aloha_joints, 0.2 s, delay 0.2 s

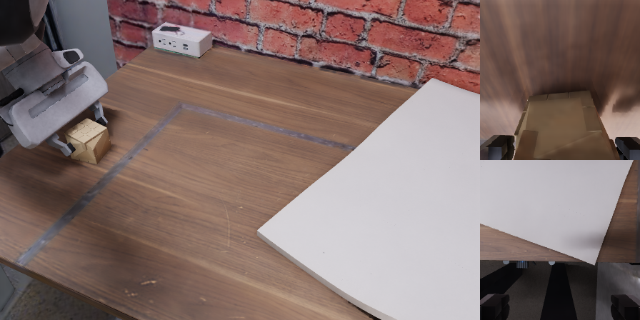R joints 0 -37 1 -159 -1 120 46, 326 -248 301, -2 -3 -100, 1 -100 3, 78. L joints 28 56 14 -77 -39 103 14, 555 582 41, -2 -57 -82, 100 -3 -1, 77. Camera 73 54 546, 69 30 -66, 40 -92 0
[0.483, 0.981, 0.251, -1.349, -0.677, 1.795, 0.242, 0.99, 0.006, -0.654, 0.016, -2.778, -0.020, 2.100, 0.802, 0.99]

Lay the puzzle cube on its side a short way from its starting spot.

[0.482, 0.981, 0.249, -1.358, -0.682, 1.803, 0.249, 0.81, 0.006, -0.654, 0.016, -2.778, -0.020, 2.100, 0.802, 0.99]
